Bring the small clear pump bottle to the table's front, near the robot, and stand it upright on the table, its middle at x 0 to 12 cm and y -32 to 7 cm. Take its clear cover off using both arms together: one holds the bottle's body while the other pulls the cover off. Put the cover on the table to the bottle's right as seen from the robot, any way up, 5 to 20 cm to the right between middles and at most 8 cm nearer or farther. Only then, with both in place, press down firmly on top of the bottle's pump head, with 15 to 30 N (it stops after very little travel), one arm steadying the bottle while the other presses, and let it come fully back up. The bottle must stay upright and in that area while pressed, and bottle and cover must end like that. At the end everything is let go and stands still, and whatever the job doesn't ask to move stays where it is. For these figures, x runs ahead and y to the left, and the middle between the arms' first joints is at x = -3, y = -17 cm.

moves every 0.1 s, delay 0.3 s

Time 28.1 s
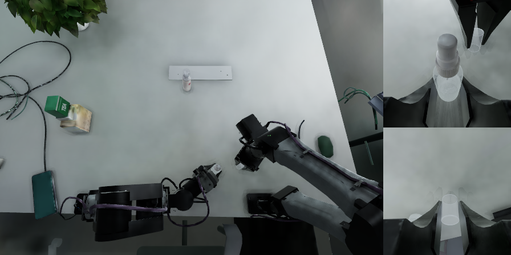C572 R549677270502600501580499440024 L527673268579511561561500421030

R500501503
hold
hold
R501485500
R501470500
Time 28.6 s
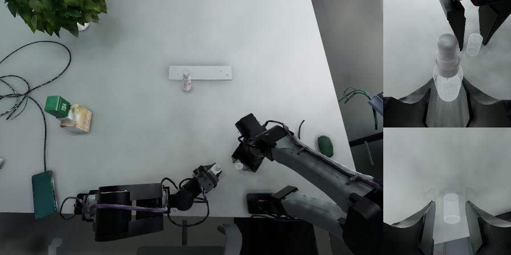C572 R548678270502600501580499440043 L527673268579511561561500421030

R501447500500501500460
R501430499500501500460
R493426492499501499475
R486431482496500498477
R476455475494501496477
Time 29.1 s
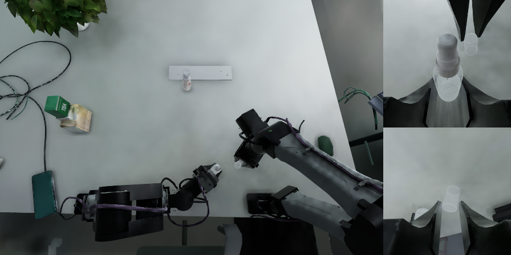C572 R548673272501600502580500440025 L527673268579511561561500421030

R472475474493503496477
R475491477493505495490
R478495484495506496490
R485493491497507498490
R487494494499506499490
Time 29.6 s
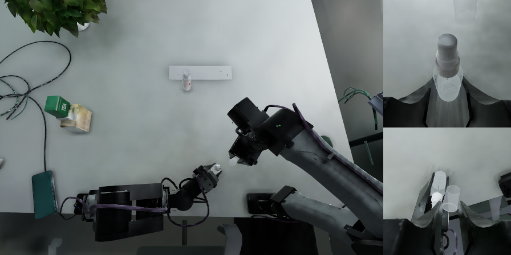C572 R537650271499600505583504444023 L527673268579511561561500421030

R488496494498505498490
R487497493498504498490
R488497495499504499490
R487496496500504500490
R485495496500503502490
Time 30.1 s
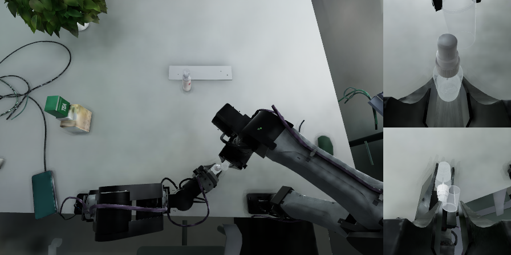C572 R531651269502600502582500442023 L527673268578511561561500421030

R483496497500503502490
R480496498500503503490
R481495499500503504490
R481494500501503506490
R482492501501504506490
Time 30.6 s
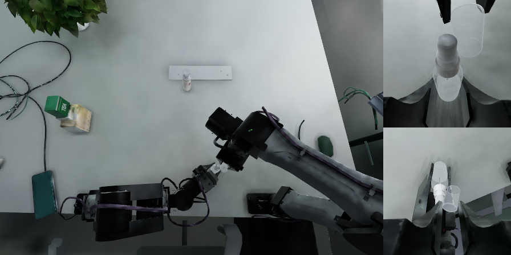C572 R530652267507600501581495442023 L527673269577511562563500422030

R483492502502504507490
R483492502502504507490
R483492503502503507490
R484492502502503506490
R485493503502502506490
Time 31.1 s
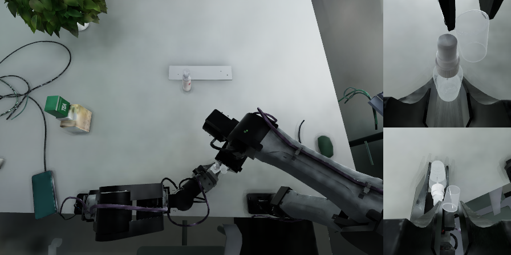C572 R530653266509600500581493442023 L527673269577511563563500422030

R486495503501501506490
R487497504501501506490
R488498504501501506490
R490499504501500505490
R492499506502500504490
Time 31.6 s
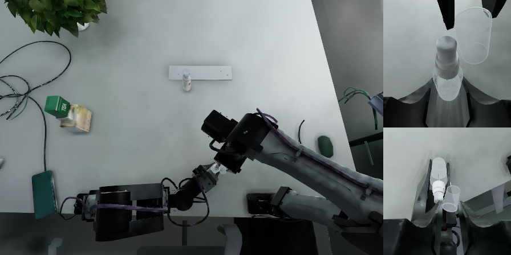C572 R528651266508600500580493440023 L527673269577510563563499422031

R493500507503500503490
R494500507503500503490
R495500507503500502490 L501501498
R496500506503500502490 L501500498
R497500506503500502490 L502501497
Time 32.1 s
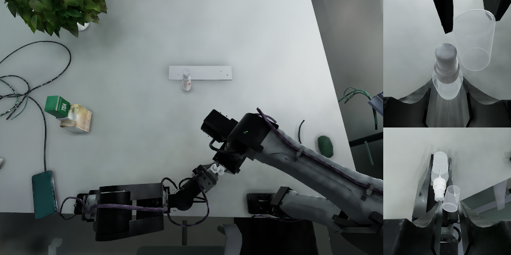C572 R527651265505600498580494440023 L527673269577510563563499423030

R497500505503500501490 L502500497
R497500505 L502500497
R497500505 L502500497
R497500505 L502501497
R497500505 L502500497
R497500505 L502500497
R497500505 L502501497
R497500505 L502501497
R497500505 L502501497
R506500503 L502500497
R515500502 L502500497
R528503505 L502500497
R540505507 L502501497
R552511511501499497490 L501500497
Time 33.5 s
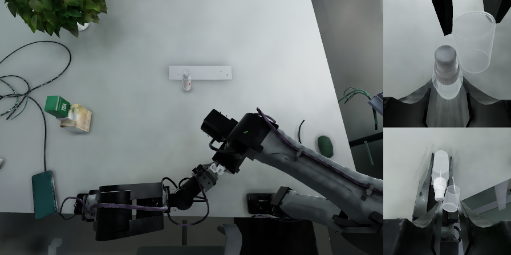C572 R527651265504600498580496440023 L527673269577510563564499423030

R560517510500497493490
R566523494494494487490 L496500505500497500490
R566535480489492484490 L493501510500494500490
R562542473487491484490 L493500511500493500490
R552537468486491485490 L494500509500494500490
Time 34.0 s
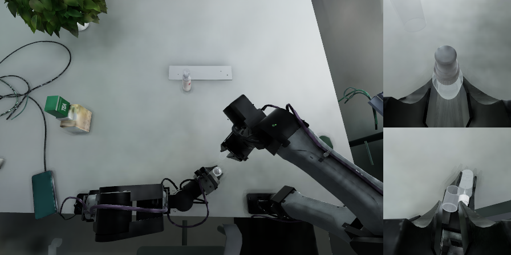C572 R532650278489599512574516435023 L529673266582511557557499418030

R543538464486492486490 L494501508500495500490
R534541462486492487490 L496501506500496500490
R533543460485494486490 L497501505
R533538460484495486490 L497501503
R533532462484495486490 L498501502
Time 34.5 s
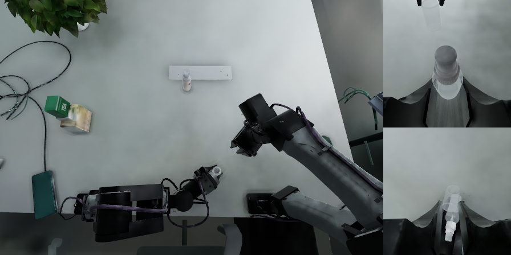C572 R541660282491599514576516437023 L528673266580510559559500419030

R533530460484496485490
R535525458483496485490
R536522456483496485490
R536519455482496485490
R537518454482496484490
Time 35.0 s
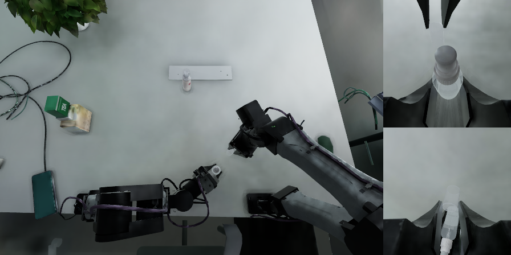C572 R540668283490598516577518439023 L528673267579510560561500421030

R537517454481497484523
R537517453481497484523
R535515456482497485521
R530510462484498486500
R525506466486499488500
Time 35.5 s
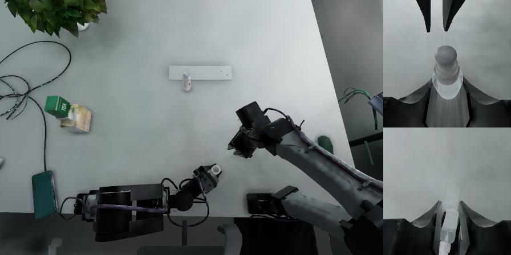C572 R541670283490598516578518439034 L528673268579510561561500421030

R521503470487500490500
R517501473488500492500
R517490474488500492500
R516479474489500492500
R514459477490500493500
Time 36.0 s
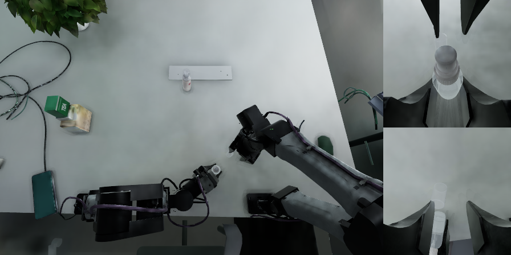C572 R544672279495599511580511440045 L528673268579510561561500421030

R507441486494500497500
R492433488497500499500
R481436481496500499500
R472458473494501498460
R470476471493503498460
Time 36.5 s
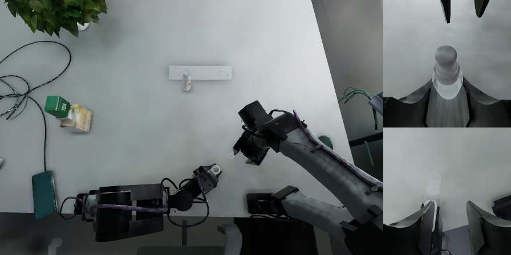C572 R547665276501600504580501440046 L527673268579510561561500421030

R475490475493506497471
R478494482494507498500
R484492489496507499500
R486491491497507500500
R487492491497506500500
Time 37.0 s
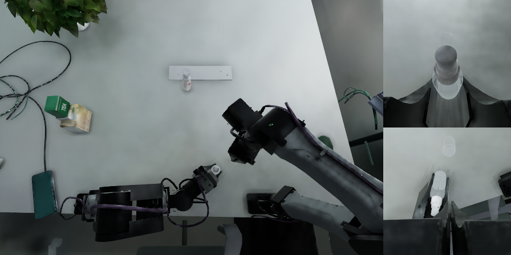C572 R536651271501600504583501445000 L527673268579510561561500421030

R486492490497505500500
R487492491497504500500
R488492491497504500500
R489492492498504500500
R489492491498504500500
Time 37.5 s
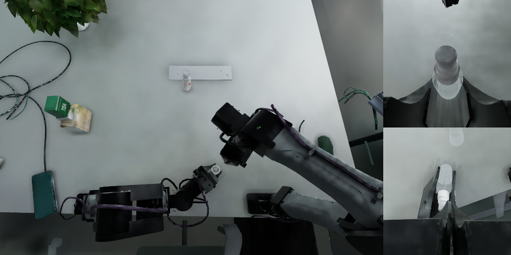C572 R531651270502600503582500443000 L527673268579510561561500421030

R490492492498504500500
R492492494498503500500
R495492495498503500500
R497492495498503500500
R497492495498503500500
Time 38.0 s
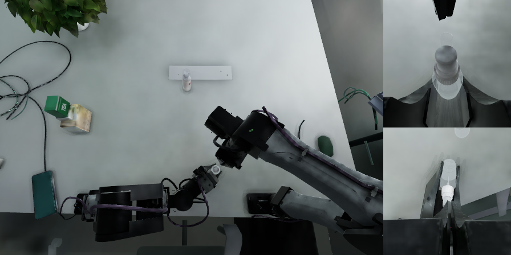C572 R527651269502600503581500442000 L527673268579510561561500421030

R497492495498503500500
R497492495498503500500
R498494494498502500500
R501497494497502499500
R501499495
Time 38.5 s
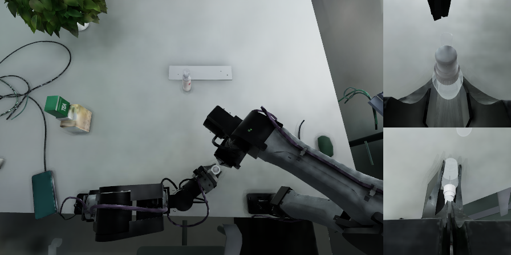C572 R526651269502600503581501441000 L527673268579510561561500421030

R500499497
R499499498
hold
hold
hold
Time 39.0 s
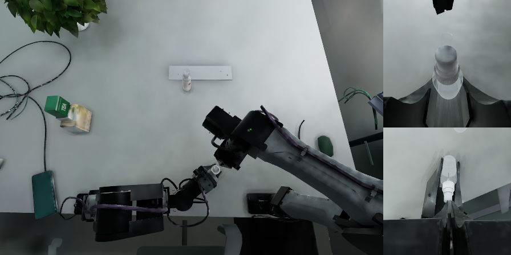C572 R527649268503600502579498439000 L527673268579510561561500421030

L500498500499500501490
L500496500499500502490
L496497501496500505490
L492497502494500508490
L488498502492500511490
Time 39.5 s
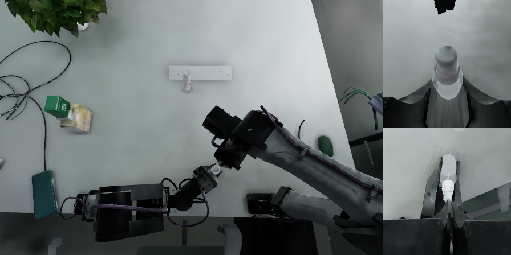C572 R527649268503600501579498439000 L527673268579510561561500421030

L487500501492501511490
L491505498493502509490
L493509497495502508490
L496509496497502506490
L498505496498501504490
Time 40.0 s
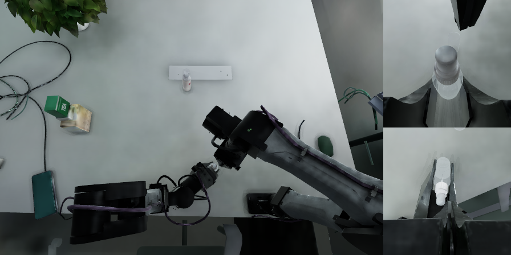C572 R526649267503600501579498439000 L524671269577519561562499422030

L499502497
L500501497
L499501497
L499501497
L499501497499501502514
L500501497499501502513
L500501497499501502512
L500499498
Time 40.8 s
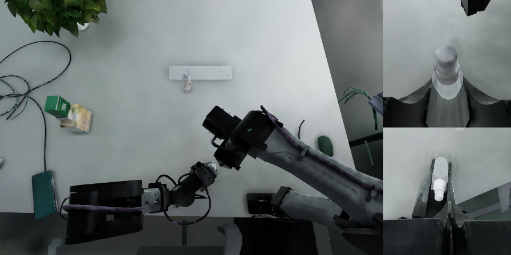C572 R526649267503600501579498439000 L523674269576523560562499422030

L501496498
L502495499
L502497499
L501497499503500497500
L499495499505500494500
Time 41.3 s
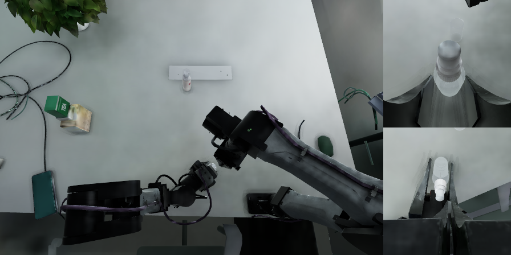C572 R526649267503600501579498439000 L523675269576526560562500422042

L498494500507500491500
L498495499508500490500
L499497500507500493500
L500495501506499495500
L500494502505499496500
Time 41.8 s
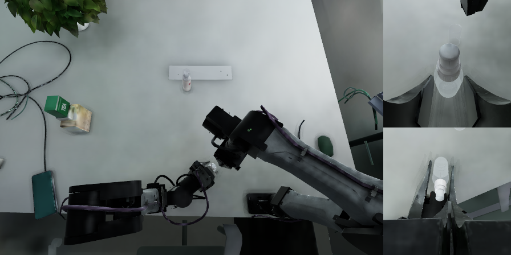C572 R526649267503600501579498439000 L523673268578521559561498421042

L498498502504499498500
L497502502504499500460
L496504502503498501460
L497504501503498501471
L497504501502499501471
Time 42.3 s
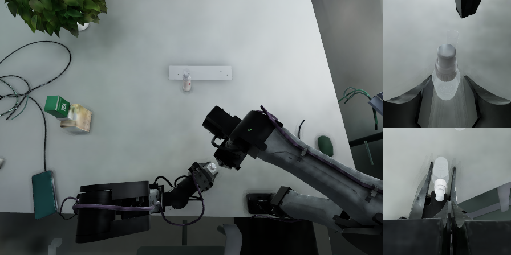C572 R526649267503600501579498439000 L523671268579514559560497420036

L497504501501499501471
R495501500 L497505501
R492501500 L497506501
R490502501 L498506501
R490503501 L498506501
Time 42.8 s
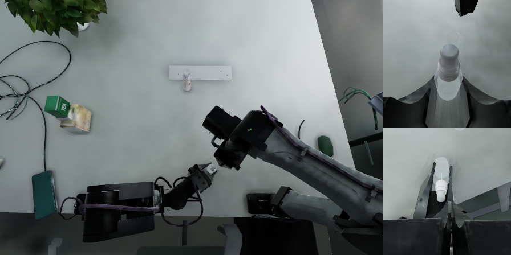C572 R526649267503600501579498439000 L523671268579512560561498421031

R490504502 L498506500
R489505502 L498506500
R489505503 L498506500499500503490
R491504503 L498506500
R493502503501502502500 L498506500
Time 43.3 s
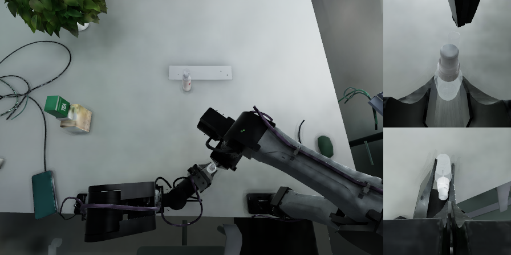C572 R524650267504600500581497441000 L523671268579511561561498421031

R495501503 L498506500
R496501503 L498506500
R497501502 L498506500
R497501502 L499506500
R498501502 L499506500
